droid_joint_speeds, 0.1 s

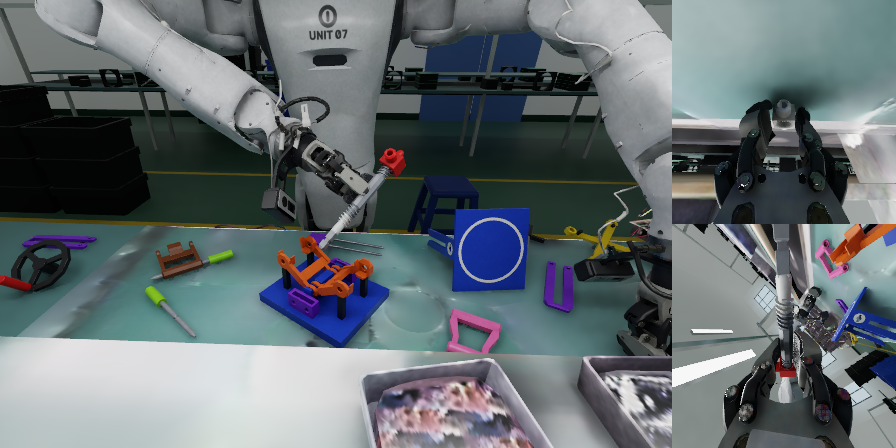R joints -163 64 134 -123 133 -50 -14, 393 62 199, 65 70 -27, -63 30 -72, 16. L joints 172 59 -111 -43 125 12 33, 553 459 18, 26 0 -97, -1 100 -1, 30. Camera 844 18 394, -87 0 -49, 0 100 0

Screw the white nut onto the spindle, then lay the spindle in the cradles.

[0.08, 0.00, -0.28, 0.17, -0.44, -0.04, 0.28, 1.00, -0.53, -0.06, 0.36, -0.53, -0.07, -0.10, -0.02, 1.00]
